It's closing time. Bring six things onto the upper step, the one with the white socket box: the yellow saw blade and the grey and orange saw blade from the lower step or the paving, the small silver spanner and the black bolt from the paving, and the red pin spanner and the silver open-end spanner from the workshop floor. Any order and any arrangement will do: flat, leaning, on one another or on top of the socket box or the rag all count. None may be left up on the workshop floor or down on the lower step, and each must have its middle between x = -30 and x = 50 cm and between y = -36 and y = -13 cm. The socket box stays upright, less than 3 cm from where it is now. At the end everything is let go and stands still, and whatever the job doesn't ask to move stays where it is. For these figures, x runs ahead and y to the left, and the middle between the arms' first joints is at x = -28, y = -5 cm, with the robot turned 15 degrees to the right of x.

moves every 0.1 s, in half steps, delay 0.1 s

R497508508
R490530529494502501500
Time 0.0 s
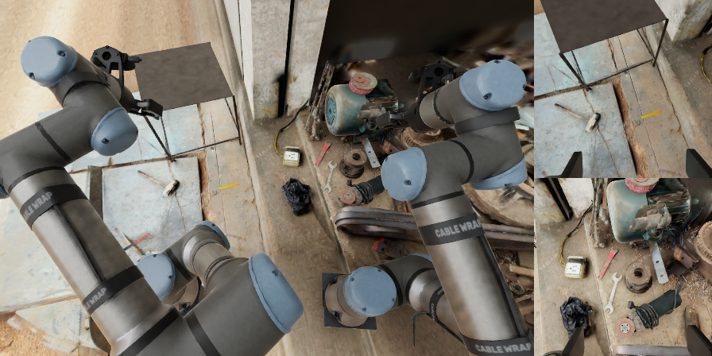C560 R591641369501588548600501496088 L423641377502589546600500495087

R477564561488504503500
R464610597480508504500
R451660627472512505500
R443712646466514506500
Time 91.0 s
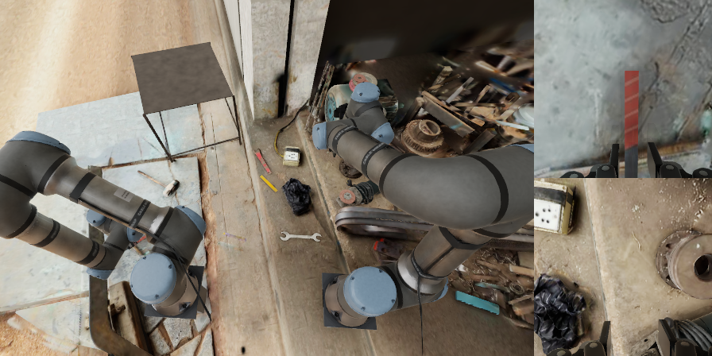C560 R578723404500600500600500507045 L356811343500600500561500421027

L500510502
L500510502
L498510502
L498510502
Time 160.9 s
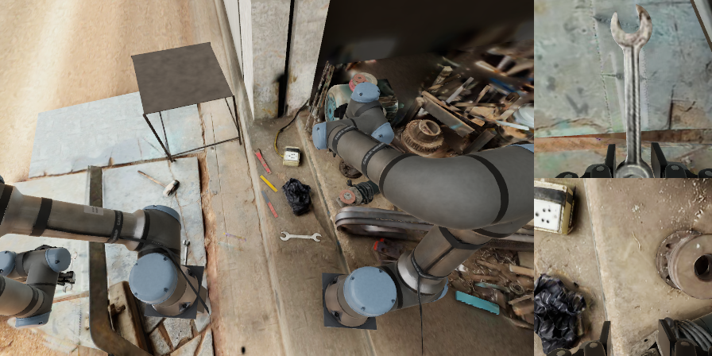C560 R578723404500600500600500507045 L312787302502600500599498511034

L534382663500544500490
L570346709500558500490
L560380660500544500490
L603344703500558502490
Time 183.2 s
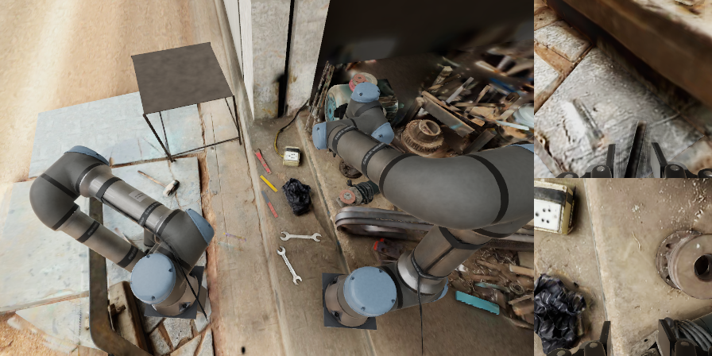C560 R578723404500600500600500507045 L386814293486572432402500520033

L500502500500500500466
L500500500500500500466
L500500500500500500466
hold
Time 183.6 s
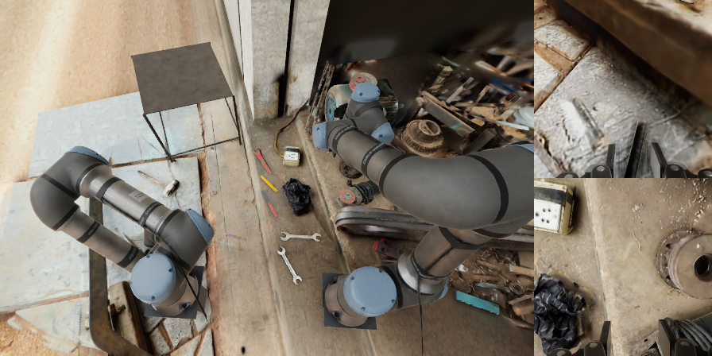C560 R578723404500600500600500507045 L386815293486572432402500520024

L500500500500500500475
L500500500500500500487
L500500500500500500487
L500500500500500500487
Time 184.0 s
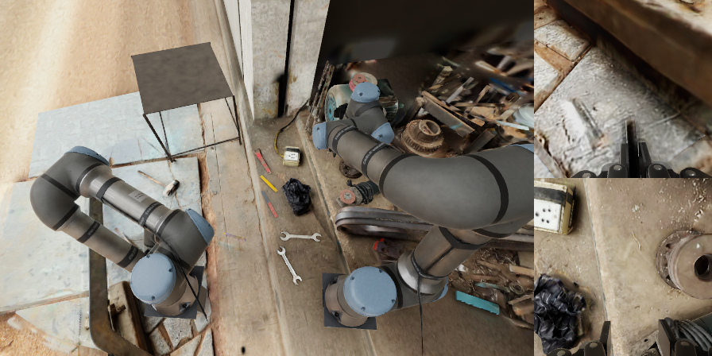C560 R578723404500600500600500507045 L386814293486572432402500520012

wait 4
L500492502
L500482504
L501474510
L502468516
L504470520
L505470524
L504478518
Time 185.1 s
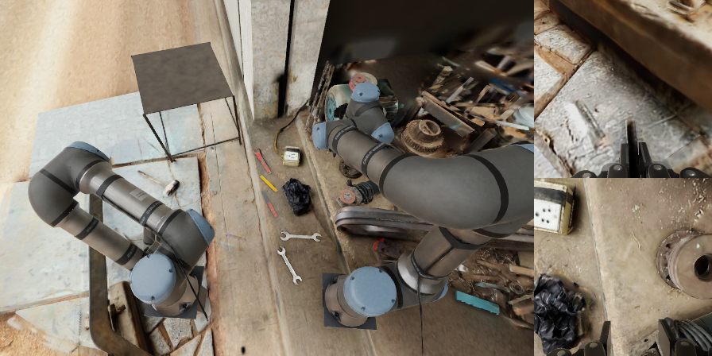C560 R578723404500600500600500507045 L386811294486572432402500520012

L502484514
L501490508
L500494504
L500496502
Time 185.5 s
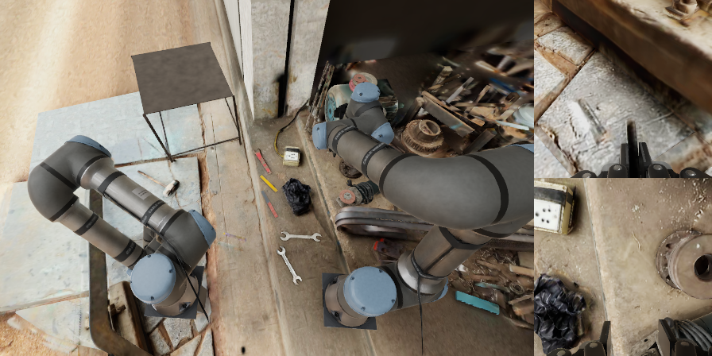C560 R578723404500600500600500507045 L386809296486572432402500520012

hold
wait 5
L499500506502500502490
L497496525506498503490
L494490551511496507490
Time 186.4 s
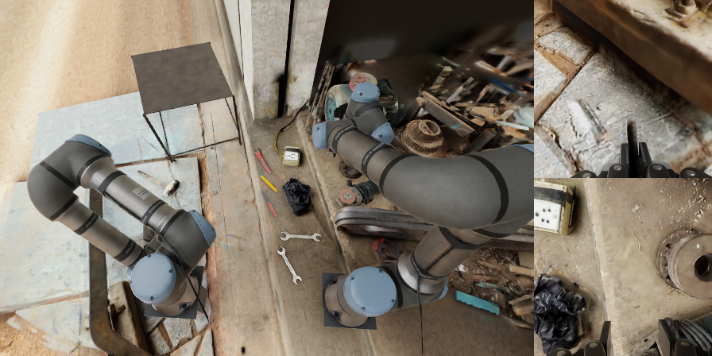C560 R578723404500600500600500507045 L386809296486572432402500520012

L496480585519492508490
L502466619526490511490
L514450649532486512490
L535432673536482512490
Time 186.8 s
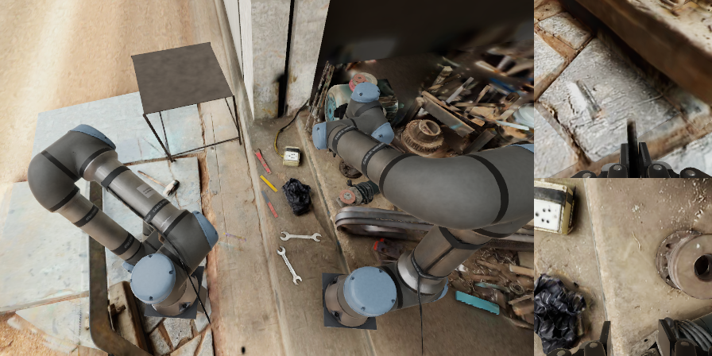C560 R578723404500600500600500507045 L386806307485577438402495517012

L564412690539478509490
L595392696541474507490
L628372692541470503490
L610396644530476500490
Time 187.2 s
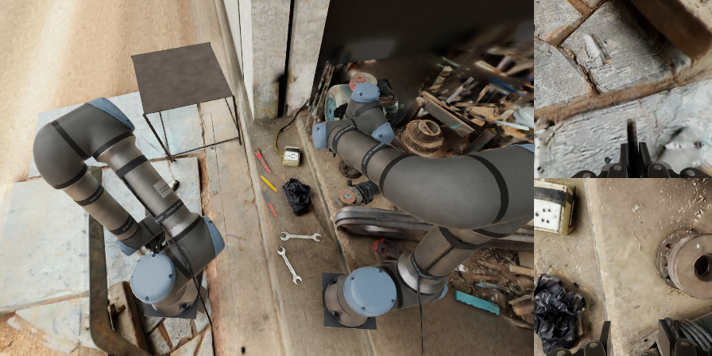C560 R578723404500600500600500507045 L393795330487586450401488506012

L635384629528474497490
L655374612526474495490
L682358601525470491490
L648386573519476494490
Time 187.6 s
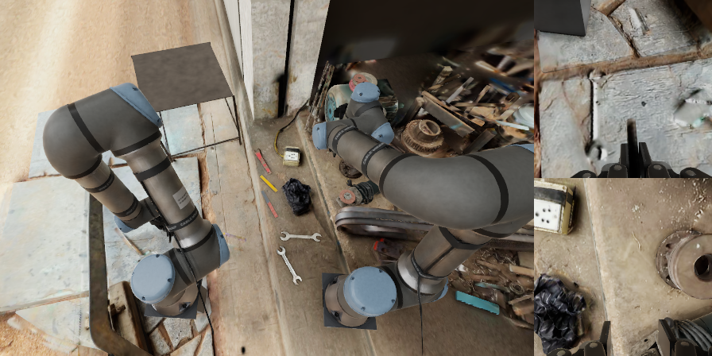C560 R578723404500600500600500507045 L410781346493591460401490494012

L660380553517476490490
L663380534515476490490
L670378519513476488490
L664384506511476489490
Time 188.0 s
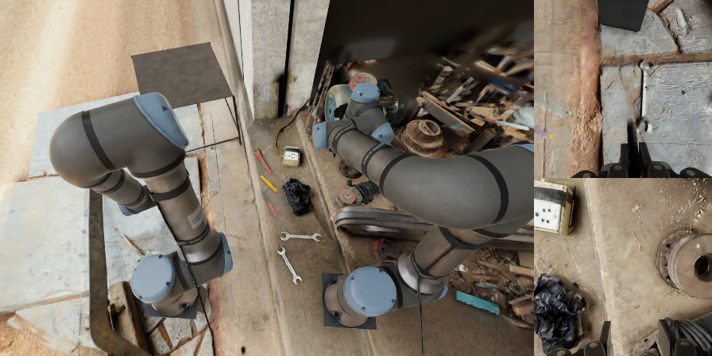C560 R578723404500600500600500507045 L430766353501594466402494483012

L642400495507480489490
L607424489505484491490
L569450489501490494490
L539472493501494496490
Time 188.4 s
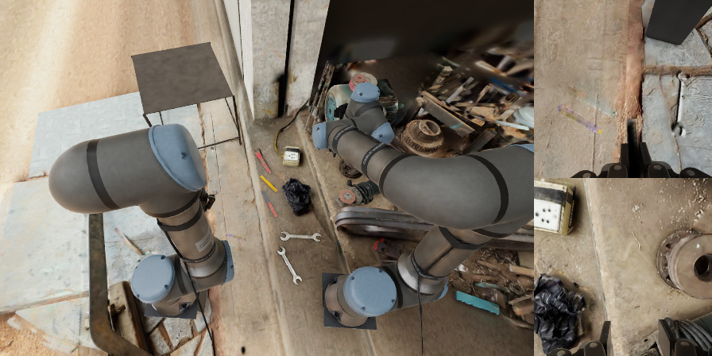C560 R578723404500600500600500507045 L446755352507595469403499475012

L522486495
L510494499
L504496500
hold
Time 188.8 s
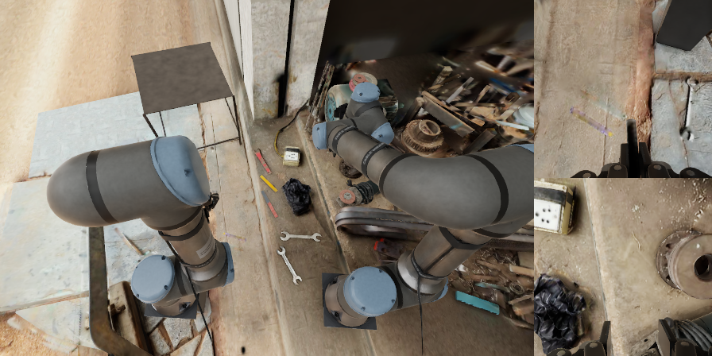C560 R578723404500600500600500507045 L448753352509595470404500474012

hold
hold
L506502503
L525508507500496498490
L556516513500492496490
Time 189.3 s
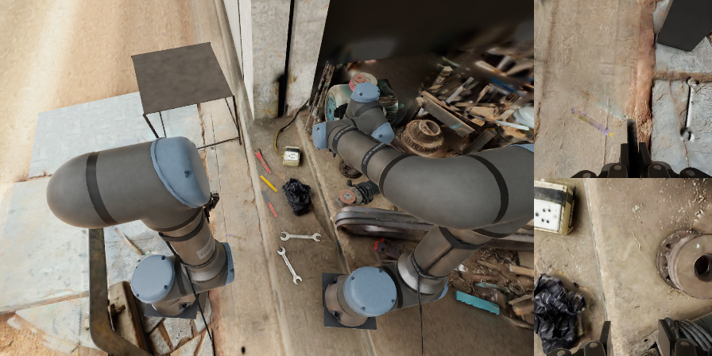C560 R578723404500600500600500507045 L449753352509595470404500473012

L595526519501486492490
L633534518499480488490
L673542513496474482490
L706546503493470479490
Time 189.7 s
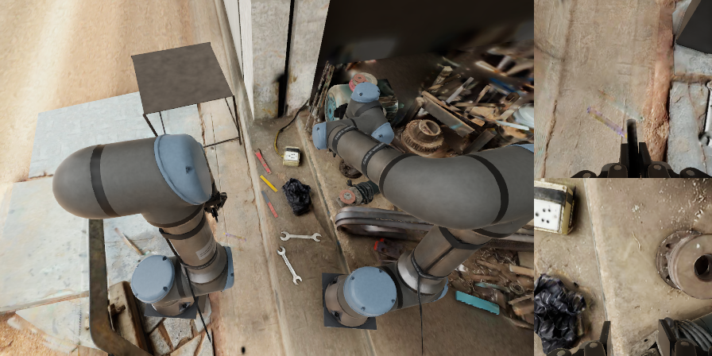C560 R578723404500600500600500507045 L461756354514595471406504467012

L734550485487468477490
L754550465481466476490
L697538466484474482490
L703538445478474483490
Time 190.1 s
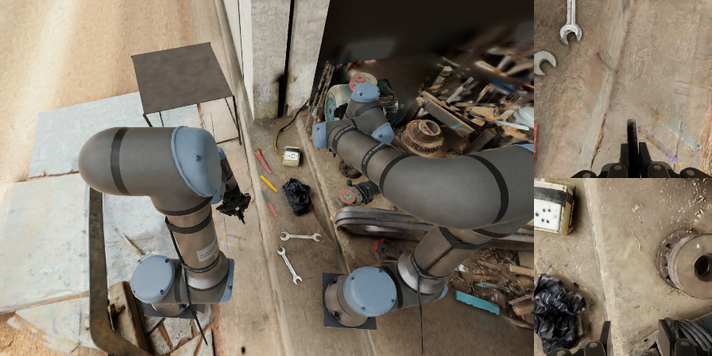C560 R578723404500600500600500507045 L489762352527591469412511454012

L706536424474474483490
L718536401468472484490
L721536378462472485490
L709532366458474487490
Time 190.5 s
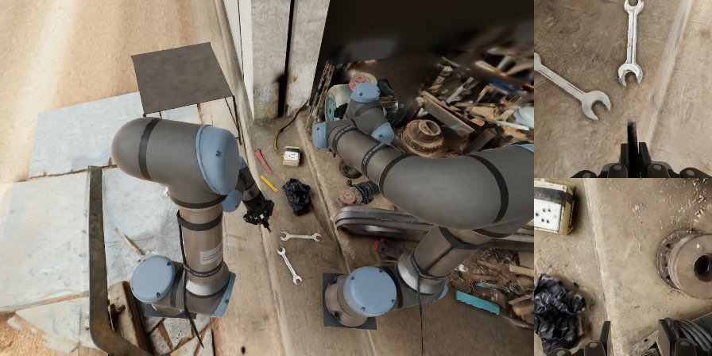C560 R578723404500600500600500507045 L514766343537585463418511444012

L686528360458478489490
L657524366461482493490
L625518382465486494490
L588514411473490497490
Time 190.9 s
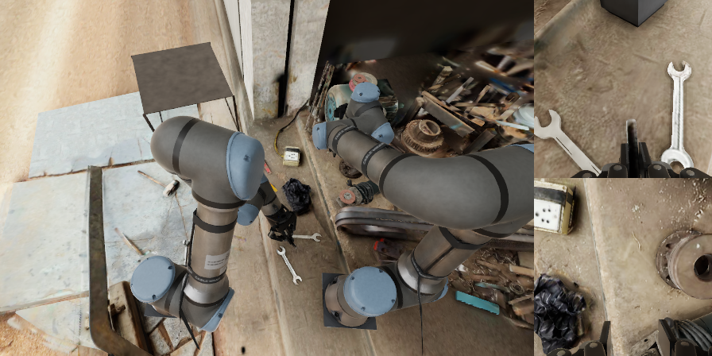C560 R578723404500600500600500507045 L536769327545576453424504435012

L555510441482494498490
L530506466490496499490
L516504482
L507504491
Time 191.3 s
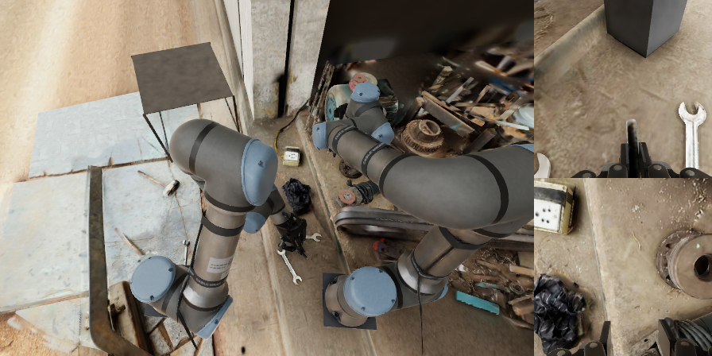C560 R578723404500600500600500507045 L542770320547572449426500433012

L503502496
hold
hold
hold
